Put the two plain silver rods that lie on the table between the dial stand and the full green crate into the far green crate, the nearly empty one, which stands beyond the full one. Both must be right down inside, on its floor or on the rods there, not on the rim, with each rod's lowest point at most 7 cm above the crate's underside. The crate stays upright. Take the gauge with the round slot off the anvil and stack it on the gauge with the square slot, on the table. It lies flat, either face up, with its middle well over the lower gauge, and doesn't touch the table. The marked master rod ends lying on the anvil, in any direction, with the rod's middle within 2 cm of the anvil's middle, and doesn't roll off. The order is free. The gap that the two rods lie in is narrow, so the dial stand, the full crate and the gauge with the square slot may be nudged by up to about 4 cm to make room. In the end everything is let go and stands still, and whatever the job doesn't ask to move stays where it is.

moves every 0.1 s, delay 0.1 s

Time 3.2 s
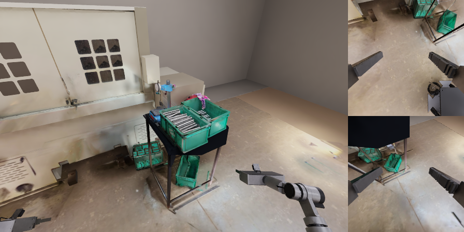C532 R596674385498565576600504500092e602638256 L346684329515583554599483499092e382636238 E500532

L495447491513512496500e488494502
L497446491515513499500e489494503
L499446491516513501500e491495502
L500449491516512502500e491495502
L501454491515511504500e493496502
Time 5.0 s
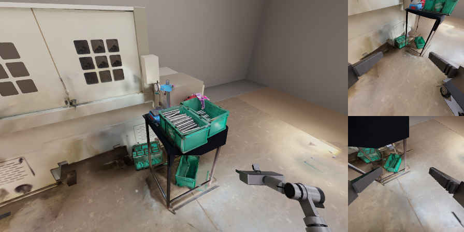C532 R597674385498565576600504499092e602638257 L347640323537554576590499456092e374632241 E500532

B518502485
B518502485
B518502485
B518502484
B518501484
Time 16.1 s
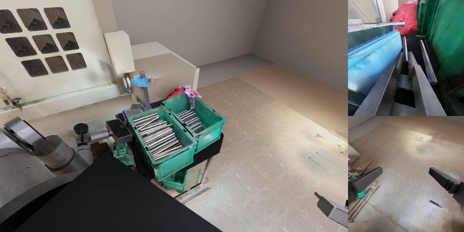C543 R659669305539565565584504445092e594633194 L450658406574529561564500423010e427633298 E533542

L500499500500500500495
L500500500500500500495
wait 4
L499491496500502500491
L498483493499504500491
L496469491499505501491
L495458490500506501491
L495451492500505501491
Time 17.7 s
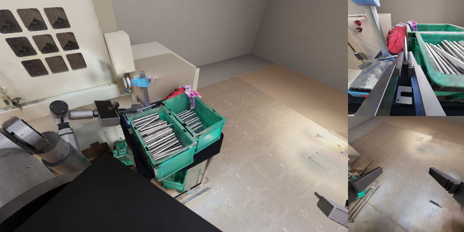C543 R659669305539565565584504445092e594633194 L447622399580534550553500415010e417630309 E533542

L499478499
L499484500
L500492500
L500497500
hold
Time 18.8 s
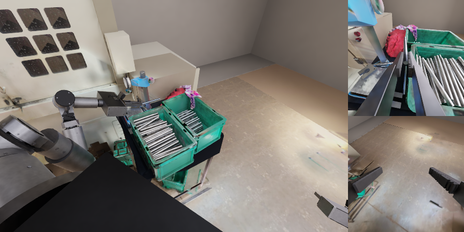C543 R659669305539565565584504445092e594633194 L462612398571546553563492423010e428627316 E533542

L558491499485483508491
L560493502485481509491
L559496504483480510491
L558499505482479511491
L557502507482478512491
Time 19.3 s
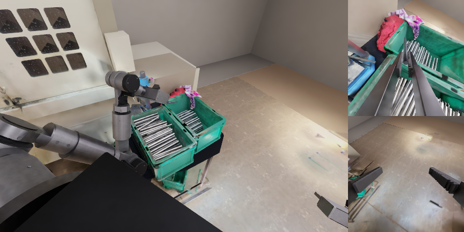C543 R659669305539565565584504445092e594633194 L497612399534578552591486461010e461609324 E533542

L555503507483479512492
L552505508483480512492
L545503507485483510491
L539501506487486508492
L528507505492490505492
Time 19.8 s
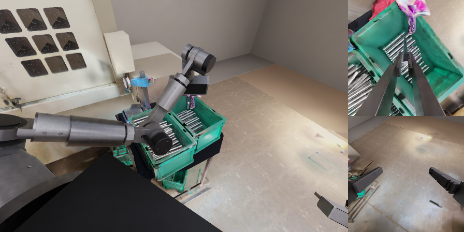C543 R659669305539565565584504445092e594633194 L520616403503594534600498495010e479586329 E533542

L517514503496494503491
L507522495497498502492
L501525488
L500526483
L501524480
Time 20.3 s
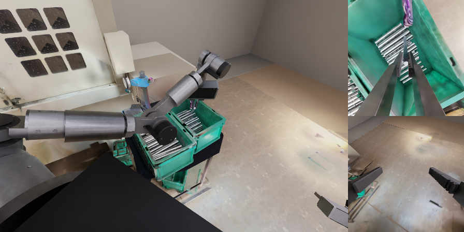C543 R659669305539565565584504445092e594633194 L524626399500595531600500500010e482580329 E533542

L501526481
L500527484
L499528487
L500528490
L500523493e492516496
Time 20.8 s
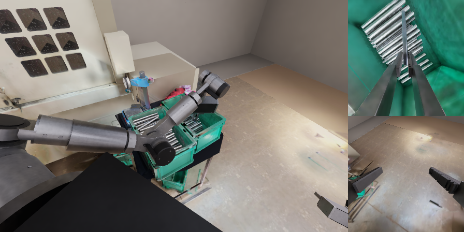C543 R659669305539565565584504445092e594633194 L524640392499595530600501499010e481592322 E533542

L500517495e492513499
L500509497500500500514
L500502499500500500509
hold
hold
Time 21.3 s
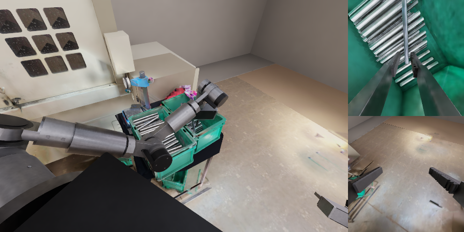C543 R659669305539565565584504445092e594633194 L524645390499595530600501500019e479596320 E533542

hold
hold
hold
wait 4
L496490502501502498492
L491480504503504497492
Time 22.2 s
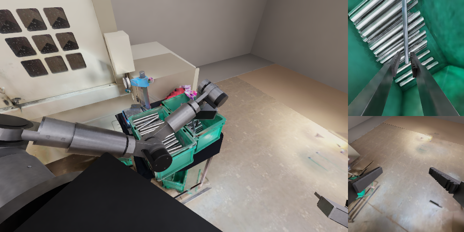C543 R659669305539565565584504445092e594633194 L524644390501595530600499498015e478597321 E533542

L483468505505508496490
L477457507506511494491
L467457504506512493495
L459457502507513493500
L453465498507512493500
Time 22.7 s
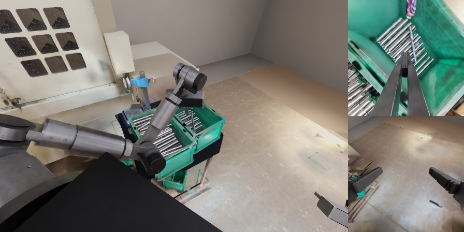C543 R659669305539565565584504445092e594633194 L509621393519590539597490476000e471603323 E533542

L449470495507512493500
L446477492507513493500
L444482491507513493500
L443488489508512493500
L442492488508511493500
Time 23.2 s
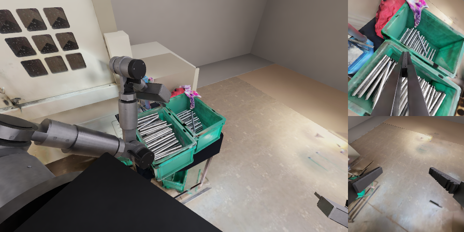C543 R659669305539565565584504445092e594633194 L480609388542579544585482451000e457611328 E533542

L442499487508511493500
L442503486510512493500
L443511486511512493500
L445516488511512493500
L450527491512512492500
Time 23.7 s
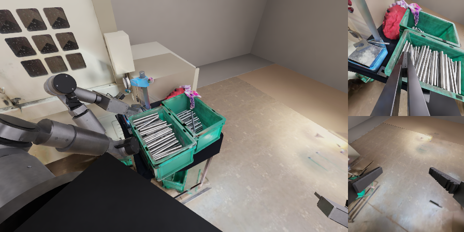C543 R659669305539565565584504445092e594633194 L449613381563564545568483429000e439619326 E533542

L455536493513512491500
L469545499513511492500e468526459
L481551505513510493500e475522459
L494547508509508494500
L503539510507506495500
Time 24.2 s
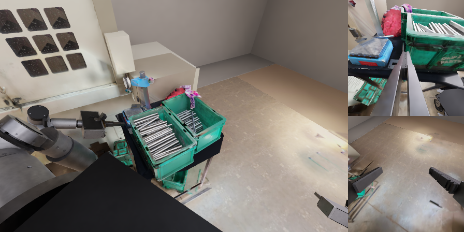C543 R659669305539565565584504445092e594633194 L434639383580541543549494413000e424629312 E533542

L507532511506505496500
L509528511505504497500
L507521508504503498500
L505514506502502498500
L502506503
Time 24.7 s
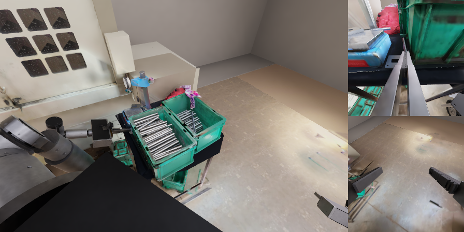C543 R659669305539565565584504445092e594633194 L439651387585534540543499410000e423630309 E533542

hold
hold
hold
L507501505
L514502509501500501500
L520503511
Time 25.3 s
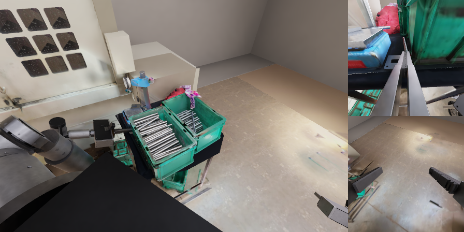C543 R659669305539565565584504445092e594633194 L441652389585534540543499410000e424630309 E533542

L523503513
L519504508501500501500
L514506503
L507507501
L502506500
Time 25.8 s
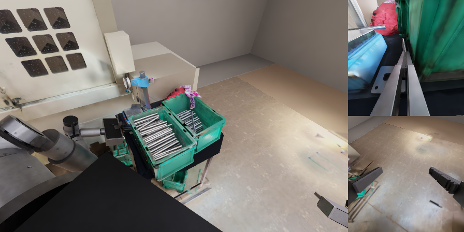C543 R659669305539565565584504445092e594633194 L450655393584534541543501410000e430629310 E533542

L505503503
L510501507
L506500508
L501499509
L497500509
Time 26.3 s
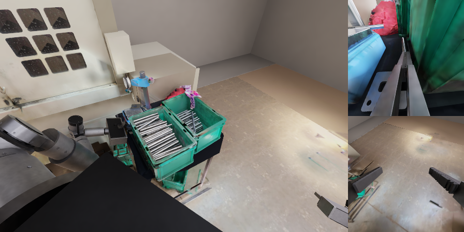C543 R659669305539565565584504445092e594633194 L453655396585534541543501410000e431629311 E533542

L494500509
L497495504
L500490499
L504495494
L507502490
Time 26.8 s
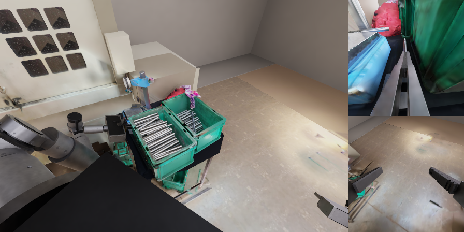C543 R659669305539565565584504445092e594633194 L452653398584534541543502410000e429629312 E533542

L505505494
L501507498
L498504503
L495500507
L494493505499498501518
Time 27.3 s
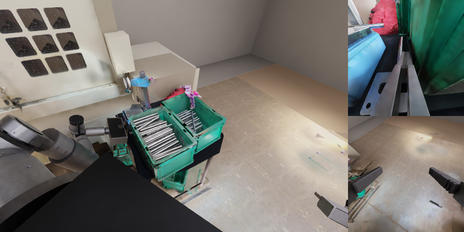C543 R659669305539565565584504445092e594633194 L452656397584535541543501410000e431629311 E533542

L494488501498497502518
L493492499498495504512
L491497499498493505500
L495499499498496503500
hold
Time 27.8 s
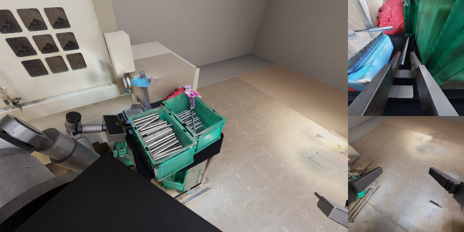C543 R659669305539565565584504445092e594633194 L448652397578541546550501414018e432629311 E533542

hold
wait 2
L502501504500504500500
L504502507500508499500
L504503508500509499500
L504504508499509500500
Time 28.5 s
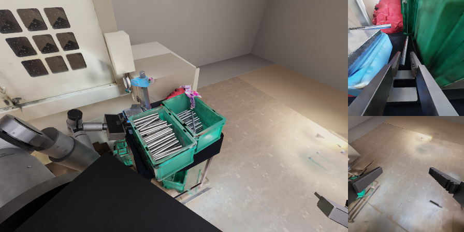C543 R659669305539565565584504445092e594633194 L450654399583541538542499409018e429628314 E533542

L503506506500505500500
L503508503
L503509501
L501508500
L500504500500500500492
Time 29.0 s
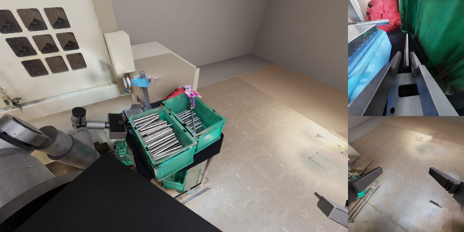C543 R659669305539565565584504445092e594633194 L451658401585540535538500408018e425627318 E533542

L500501500500500500492
L500500500500500500490
L499500500499500500491
L500500500499500500493
L500500500500500500495
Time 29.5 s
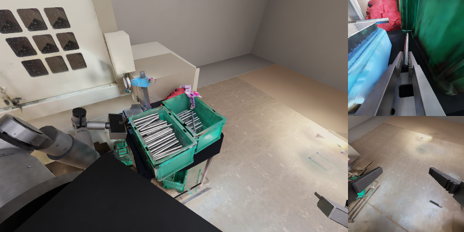C543 R659669305539565565584504445092e594633194 L451658401585540535538500407010e426627318 E533542

L500500500500500500495
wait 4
L498489499500499501491
L496479498
L496466497500497500491
L495456497500495501491
L496459498500496501491
L498464499500497501491
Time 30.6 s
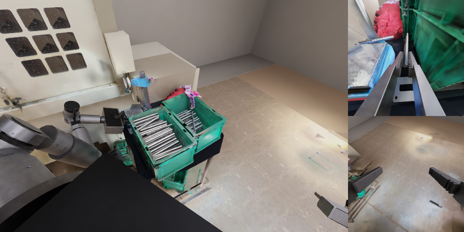C543 R659669305539565565584504445092e594633194 L448639399581543540544500410010e429626319 E533542

L499473499
L499481499
L499483500500499500491
L499483500500498500491
L499482499500498501491
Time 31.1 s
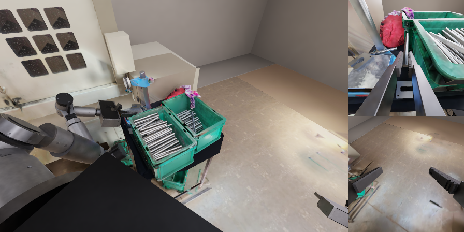C543 R659669305539565565584504445092e594633194 L448629399580544542547499412010e431623323 E533542

L499482500
L499481500500499500491
L499480499500498500491
L500482500
L500483500500499501491
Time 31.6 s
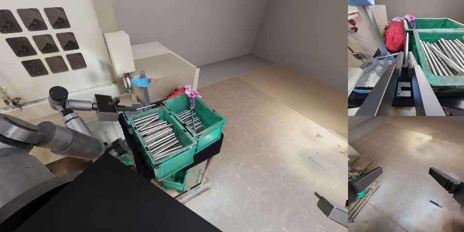C543 R659669305539565565584504445092e594633194 L447621398578545543549499413010e432621326 E533542

L499484500
L499484500501498500491
L500490500
L501497500
hold
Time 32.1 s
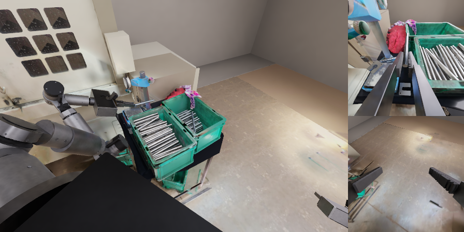C543 R659669305539565565584504445092e594633194 L446615399576546546551500414010e434619328 E533542

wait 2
L511497499497498501491
L522495499495495502491
L538492498493490503491
L550491497489485504491
L557493498487483506491
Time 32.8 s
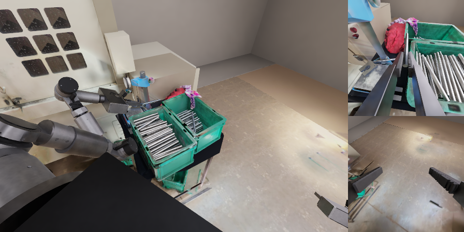C543 R659669305539565565584504445092e594633194 L465613398564558551567491426010e450615324 E533542

L559495500486482507491
L561498502485480508491
L561501504484479510491
L558504507484478511492
L557506509483477511492
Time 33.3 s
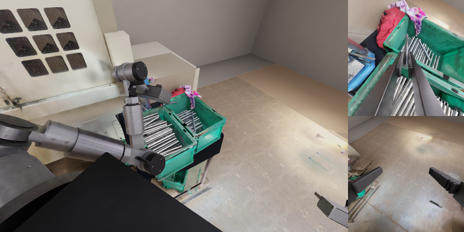C543 R659669305539565565584504445092e594633194 L495614400534580549590487459010e473603319 E533542

L553507510484478511492
L549506511486479511492
L541505509488483509492e509449528
L533503508490487507492e502447531
L518513506494492504492
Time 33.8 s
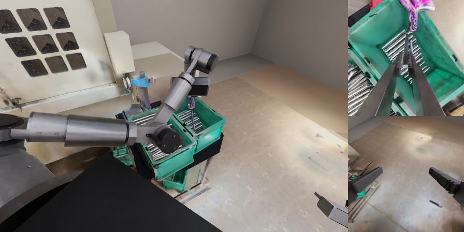C543 R659669305540565565584504445092e594633194 L520620404502595532600500497009e484582324 E533542

L508522501498497502492
L503526492
L501526486
L500527484e496528488
L500527484e495527489
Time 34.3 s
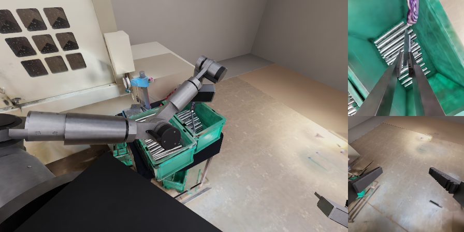C543 R659669305539565565584504445092e594633194 L521632400499595531600500501010e484583324 E533542

L499529486
L500530489
L500523493
L500517495
L500509497500500500514
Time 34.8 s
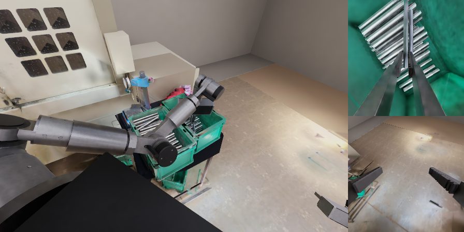C543 R659669305539565565584504445092e594633194 L521644396499595531600500501010e482592319 E533542

L499502499500500500509
L500500500e497502503
hold
hold
hold
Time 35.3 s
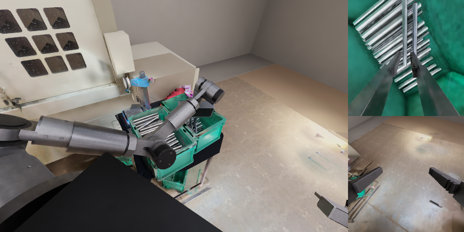C543 R659669305539565565584504445092e594633194 L522645395499595530600501500019e481594319 E533542

hold
hold
hold
hold
hold
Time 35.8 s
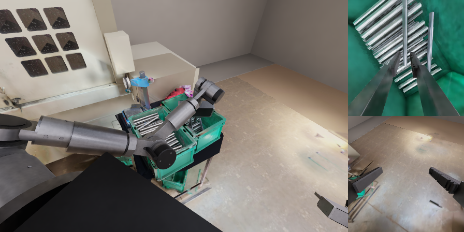C543 R659669305539565565584504445092e594633194 L522645395500595530600501500019e481594319 E533542

hold
hold
hold
hold
hold
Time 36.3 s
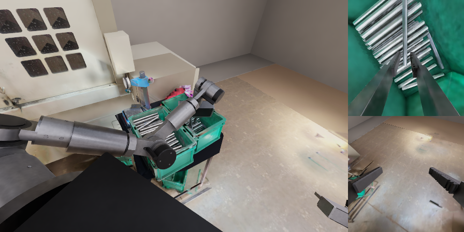C543 R659669305539565565584504445092e594633194 L522645395500595530600501500019e481594319 E533542

L496490503501502499500
L492480506502505499500
L485467509504509498500
L479456511505513497500
L468456508506514496500
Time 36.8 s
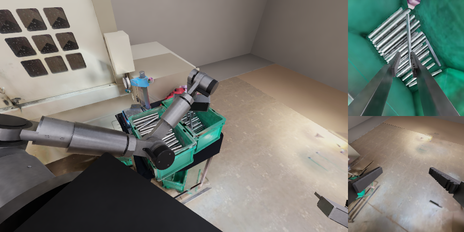C543 R659669305539565565584504445092e594633194 L516632398507593535599498486019e478596321 E533542

L460457505507515495500
L453465501507515494540e476517514
L448471498507515494540e472516518
L444481498506516494533
L442487498506516494520
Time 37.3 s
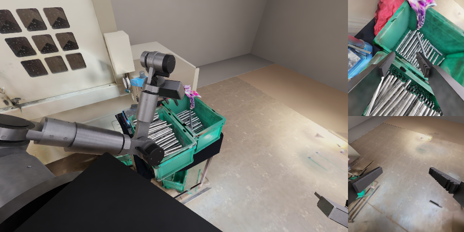C543 R659669305539565565584504445092e594633194 L490614399530586541589491455056e466603328 E533542

L440493498506515494507
L440498499505516494500
L441506502505517494500
L441511505505518494500
L444518510505521495500
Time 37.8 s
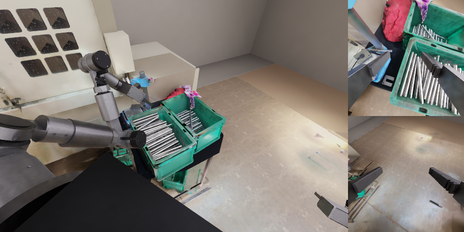C543 R659669305539565565584504445092e594633194 L458615399553577535568487428062e443608338 E533542

L447523514506522496500
L458529518505523497500
L468534522505524498500
L482531521504521500500
L494527518503517501500
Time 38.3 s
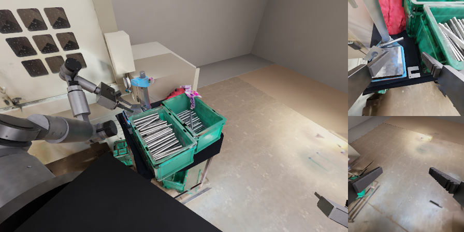C543 R659669305539565565584504445092e594633194 L438632409568572515529492405062e417607344 E533542

L499519514502512501500
L500513510501508501500
L500505505501504501500
hold
hold
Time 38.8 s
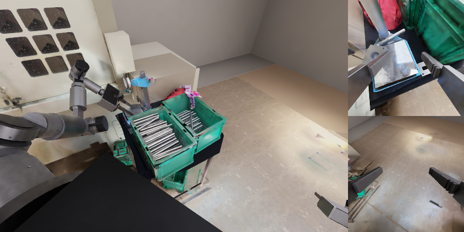C543 R659669305539565565584504445092e594633194 L438638413568573507515495401062e410603347 E533542

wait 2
B503504500
B506508500
B508512500
B510515500
B510515500
B510515500
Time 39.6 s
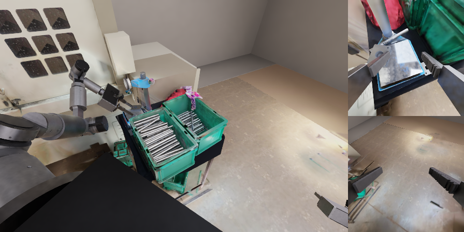C542 R665670311539565565584504446092e601634199 L444639418568573507516495401062e416604351 E533542

B509515500
B509516500
B509516500
B509516500
B509516500
